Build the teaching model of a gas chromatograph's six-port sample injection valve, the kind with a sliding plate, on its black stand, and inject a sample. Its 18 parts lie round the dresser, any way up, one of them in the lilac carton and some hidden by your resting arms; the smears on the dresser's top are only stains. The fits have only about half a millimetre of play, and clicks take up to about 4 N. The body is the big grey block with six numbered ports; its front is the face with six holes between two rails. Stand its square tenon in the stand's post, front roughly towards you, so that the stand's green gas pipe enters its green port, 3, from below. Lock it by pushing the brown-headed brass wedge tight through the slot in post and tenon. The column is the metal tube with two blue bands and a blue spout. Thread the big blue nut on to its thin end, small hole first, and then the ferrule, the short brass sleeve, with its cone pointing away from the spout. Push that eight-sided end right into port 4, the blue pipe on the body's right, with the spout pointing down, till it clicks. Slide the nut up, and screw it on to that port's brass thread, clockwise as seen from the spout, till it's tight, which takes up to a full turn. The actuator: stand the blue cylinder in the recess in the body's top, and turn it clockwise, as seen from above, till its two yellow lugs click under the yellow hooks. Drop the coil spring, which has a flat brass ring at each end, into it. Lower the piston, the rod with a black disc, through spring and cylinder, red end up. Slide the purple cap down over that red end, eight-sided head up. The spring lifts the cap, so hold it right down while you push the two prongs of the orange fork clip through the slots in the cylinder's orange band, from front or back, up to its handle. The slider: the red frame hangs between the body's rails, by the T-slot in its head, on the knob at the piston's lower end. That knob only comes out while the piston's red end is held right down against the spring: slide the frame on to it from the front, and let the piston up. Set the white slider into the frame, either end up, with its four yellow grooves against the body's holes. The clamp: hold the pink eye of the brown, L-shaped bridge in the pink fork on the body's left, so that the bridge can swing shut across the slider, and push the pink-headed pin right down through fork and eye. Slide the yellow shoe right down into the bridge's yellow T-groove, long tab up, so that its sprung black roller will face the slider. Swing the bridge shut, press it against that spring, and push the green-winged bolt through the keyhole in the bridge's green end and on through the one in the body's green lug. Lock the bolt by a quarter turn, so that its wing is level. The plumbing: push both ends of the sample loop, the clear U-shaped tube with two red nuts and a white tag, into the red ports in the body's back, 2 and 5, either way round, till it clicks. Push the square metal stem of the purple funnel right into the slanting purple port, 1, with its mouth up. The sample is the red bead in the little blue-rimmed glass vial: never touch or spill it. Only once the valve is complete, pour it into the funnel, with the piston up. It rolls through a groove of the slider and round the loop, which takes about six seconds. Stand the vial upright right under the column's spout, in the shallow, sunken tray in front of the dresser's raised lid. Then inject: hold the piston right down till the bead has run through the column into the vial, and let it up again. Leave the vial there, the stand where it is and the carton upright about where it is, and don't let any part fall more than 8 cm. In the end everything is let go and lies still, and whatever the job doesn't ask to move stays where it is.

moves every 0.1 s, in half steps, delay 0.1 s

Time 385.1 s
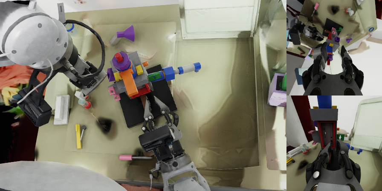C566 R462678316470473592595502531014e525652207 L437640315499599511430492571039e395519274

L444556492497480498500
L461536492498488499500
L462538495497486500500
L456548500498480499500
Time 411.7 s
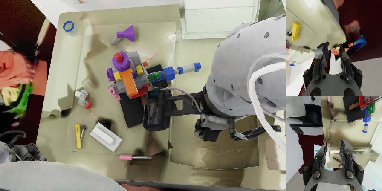C566 R490655289465594497506505600039e531526257 L374701280495599510433505426029e340570292

R454510479497498493500
R454514482497500493500
R439518485499504492500
R431522480497504490500
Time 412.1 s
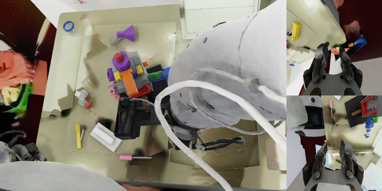C566 R478657286469595497509506599039e521526262 L374701280495599510433505426029e340570292

R453516483499502494500
R454522492499504494500
R445530497499510492500
R435536495497510490500
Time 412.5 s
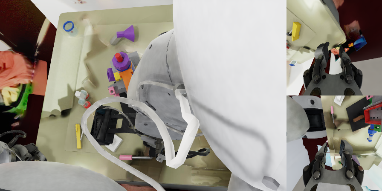C566 R467661284474597498515506599039e511528267 L374701280495599510433505426029e340570292

R455526494497504493500
R458532500499506494500
R453542510499514492500
R444550509497516490500
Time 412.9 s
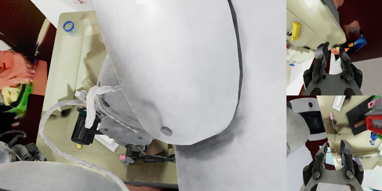C566 R458667285479598499523506597039e501533274 L374701280495599510433505426029e340570292

R461536506499510494500e485546538
R464536506499510494500e493552540
R455544512497516493500
R445552515499516492500
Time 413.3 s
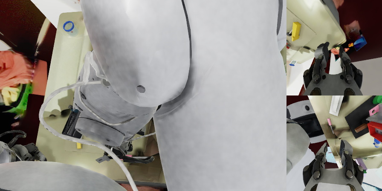C566 R449676287485599500534505594039e496543281 L374701280495599510433505426029e340570292

R463540507499510494500e490560535
R463538507499512494500e501568536
R455546512496518495500
R446550513497518493500
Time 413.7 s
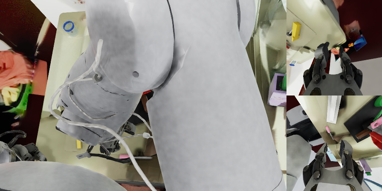C566 R441684291491600501544503590039e491555287 L374701280495599510433505426029e340570292

R463538507499512494500
R471532506499510494500e500564520
R476532510499510494500e509568521
R470528503496512499500
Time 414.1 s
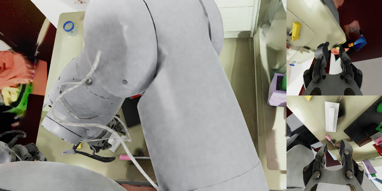C566 R434692293496600502552500586039e486567290 L374701280495599510433505426029e340570292

R478522504498508499500
R482518504500506497500e503544507
R488516503e511546508
R486514499497506500500
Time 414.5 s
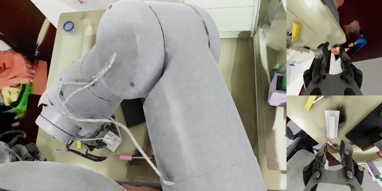C566 R430696294498600501556500583039e486576292 L374701280495599510433505426029e340570292

R489512502
R489510505500504497500
R490510503500504497500e508536503
R493508503e518538506
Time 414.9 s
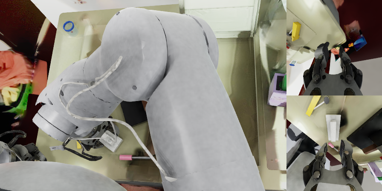C566 R428698295499600501558500581039e486580292 L374701280495599510433505426029e340570292

R495506496
hold
hold
hold
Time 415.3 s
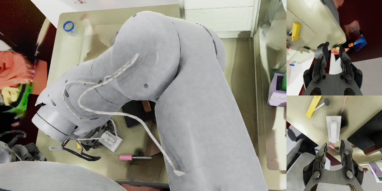C566 R427699295499600500559500581039e487585293 L374701280495599510433505426029e340570292

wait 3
R500514500
R501524498
R502528497
R500518497e510532500
R498514499e514534501
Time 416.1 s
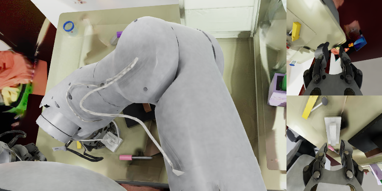C566 R428703295500600501559499581039e487588293 L374701280495599510433505426029e340570292

R497514493
R501516496498502499500
R500516500
R500516500e508528499
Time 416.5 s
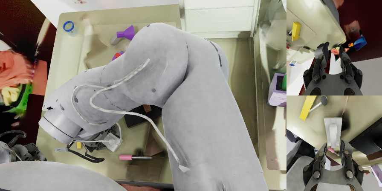C566 R427705295500600500560500580039e489593293 L374701280495599510433505426029e340570292

R500514497e513530499
R499508494
R500502497
hold
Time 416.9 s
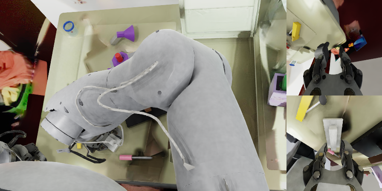C566 R427707295500600500560500580039e490597293 L374701280495599510433505426029e340570292

hold
hold
R500500500500500500461
R500500500500500500461
R500500500500500500474
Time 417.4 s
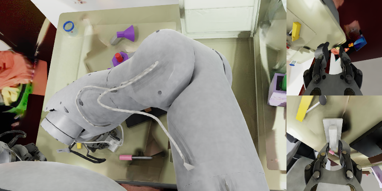C566 R427707295500600500560500580022e490596293 L374701280495599510433505426029e340570292

R500502500500500500484
R500502500500500500484
R500500500500500500484
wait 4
R504472498504500505490 L515496511500496490500
R507442497507502507490 L528492520500492480500
R506442499505500506490 L520492524502492484500
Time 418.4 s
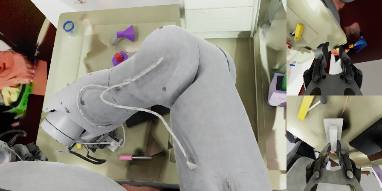C566 R428704294498600502560499580017e493595293 L377700281500600509435507425029e339569290

R513468499513500517490 L523492526501492481500
R524488498520502527490e584508507 L533492529500490476500
R537496487520504527490 L534490535502488474500
R533496485519504528490 L534490535500488473500
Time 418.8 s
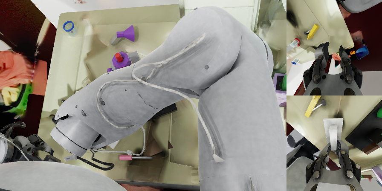C566 R431698295485598515561498579017e505592295 L383699286516598510442517420029e335567286

R533498482519502528490 L534490535500488473500
R535500486520504527490 L534490535501488471500
R536500484520504527490 L535488533501488471500
R536500484519504528490 L534488535500488473500
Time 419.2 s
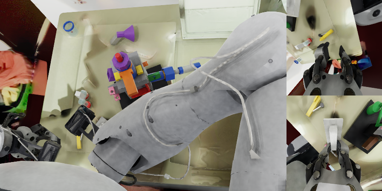C566 R436697294465588531563498578017e521598292 L391696292535593511454528416029e330568281

R537502483519504528490 L535490533500488473500
R538502485520504527490e561530467 L534492532500488473500
R537502483518504526490e555530465 L533492529500490473500
R538500485520504527490 L535490530500490473500e490528490
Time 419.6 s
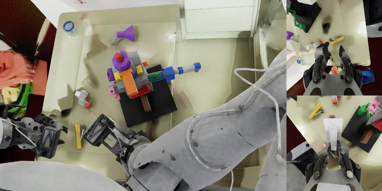C566 R441695292448572546565499576017e535604286 L399694298553584515467536413029e328571279

R537502487520506527490 L535492530498488472500e492530494
R538504488518506526490 L535492530498488472500
R535500496521508525490 L534492527500490473500
R534498505522512524490 L536492529500490473500
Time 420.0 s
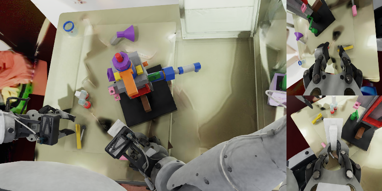C566 R447693291436551558567500574017e545612277 L407691304568571519482541410029e327577278

R529494511521514522490 L536492529497488473500
R526488519524516522490 L536492529498488472500
R521482530525518520490 L537492527500490473500
R518480533522520518490 L536494526499490474500
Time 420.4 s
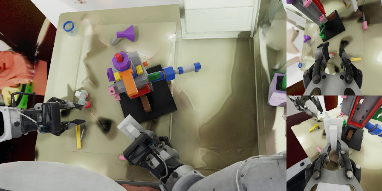C566 R452690295436528571574499567017e550620268 L415688310579556525499542409029e329583281

R515474538523522519490 L537492527498490472500
R515476538523522519490 L537494527498490472500
R515478538522522518490 L536494526500490473500
R510480534520518517490 L532494523500492476500e513544502
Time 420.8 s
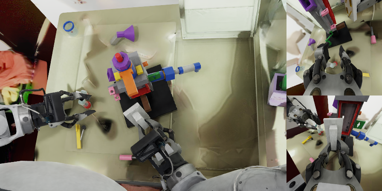C566 R455684303445506583583499555017e550628261 L423686316587539531515540410029e332591284

R505486524515512511490 L521498515499494484500e507534497
R502492521508508506490 L516498512498494489500
R499492522505506506490 L515496511500496490500
R498492520505506506490e493514485 L513498509501498491500
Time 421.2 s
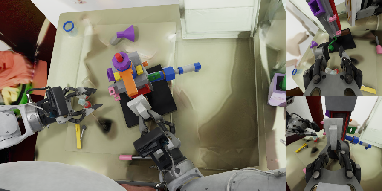C566 R457681308452494588588500548017e547633257 L427685320589529535523538410029e334597284

R498494516505504504490e495514484 L510500507500498493500
R501496513503504502490 L508500506499498494500
R501496516505504504490 L507498507499498494500
R499494514505504504490 L509498509500498493500
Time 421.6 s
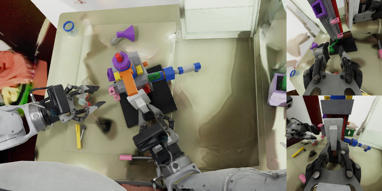C566 R457680311455490589589501545017e546635256 L429684321590524537527537411029e336599285

R498494513504504505490 L508498506500498493500
R499496509 L506500502
hold
hold
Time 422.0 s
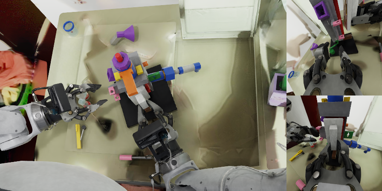C566 R457680314457487589590502543017e545636255 L430684322590521537529536411029e337601285

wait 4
R496500505
R495502511
R495500514
R495500516
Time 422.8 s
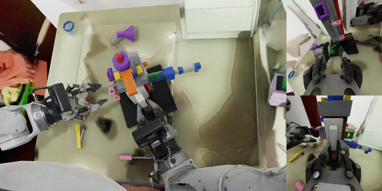C566 R456680315457487589590502543017e544636256 L430684322590521538529536411029e337601285

R502504511
R507508507
R506506502
R502504501498510499490e494516481
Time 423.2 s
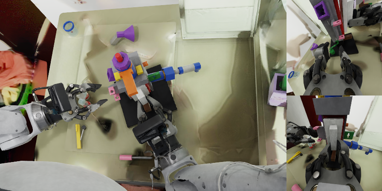C566 R456680317457487589590502544017e543637256 L430684322590521538529536411029e337601285

R499504502497518500490e484528471
R496504502494520501490
R493504503494518498490
R494502501491510499490
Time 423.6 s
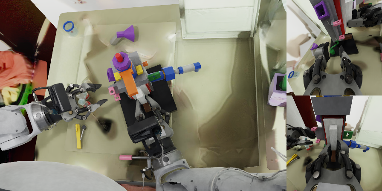C566 R456680317467488594594502533017e541640253 L430684322590521538529536411029e337601285

R496500502490502497490
R499500504488500496490
R499500504486500495490
R500500503492500497490
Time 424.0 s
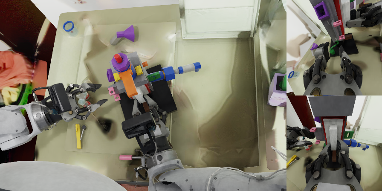C566 R455680318470496595595503530017e541640253 L430684322590521538529536411029e337601285

hold
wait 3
R499502504
R497502508
R496502512
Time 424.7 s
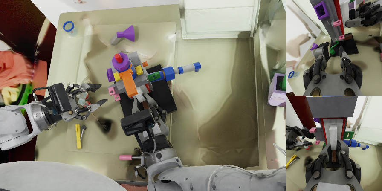C566 R455680319470498595595503530017e541639254 L430684322590521538529536411029e337601285

R496502512
R499502509
R499502504
hold
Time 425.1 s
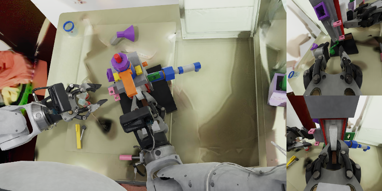C566 R454680320470498595595503530017e541639255 L430684322590521538529536411029e337601285

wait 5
R502500501500500500514
R502500501500500500512
R500500500500500500509
R498496499
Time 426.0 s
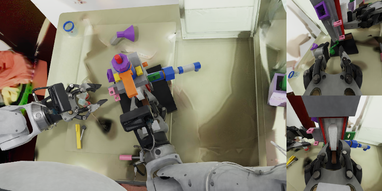C566 R454681321470499595595503530027e540639255 L430684322590521538529536411029e337601285

R498496499
R498496499
R498496499
R498494499
R498494499
R503496485
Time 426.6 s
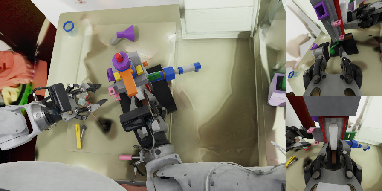C566 R454681321470499595595503530028e541639255 L430684322590521538529536411029e337601285

R506498475
R508502471
R506502475
R505502479
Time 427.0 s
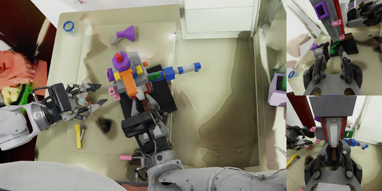C566 R455680317470498595595503530028e542639253 L430684322590521538529536411029e337601285

R504500481
R505500484
R505500484
R505500484
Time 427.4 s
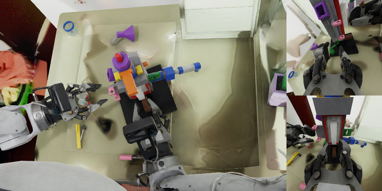C566 R456680314470499595595503530028e543639252 L430684322590521538529536411029e337601285

R503500490
R501500496e504504488
Re501504488
hold
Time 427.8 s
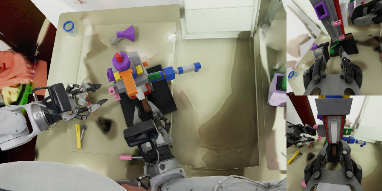C566 R457680312470498595595503530028e544640250 L430684322590521538529536411029e337601285

hold
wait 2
R522484486499506504505 L501504491498500506496
R546470477499512509505 L501510481493502513500
R560466472497514510500 L503508475491504513500
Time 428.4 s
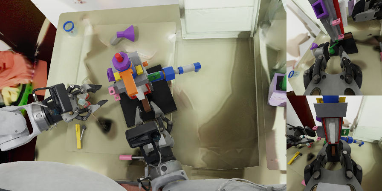C566 R459678311472498596596505528031e545639248 L430685321590524537528535411027e337600285

R543478482497510508500 L502504484494502508500
R541478480495510506500 L502504484496502509500
R552468476497512508500 L501510478493502513500
R560462472497514510500 L503508475492504511500
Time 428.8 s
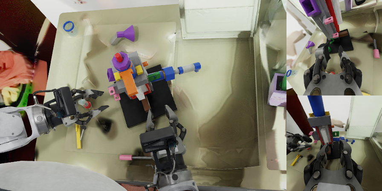C566 R469672306480498598597511520032e552637241 L431687317588533535524533409026e336597285

R541478480497510508500e526488454 L503506482494502508500
R541478480497510508500e525486452 L502506484496502509500
R553470474496512509500 L504508478493502513500
R560464472496514509500 L503508475491504513500
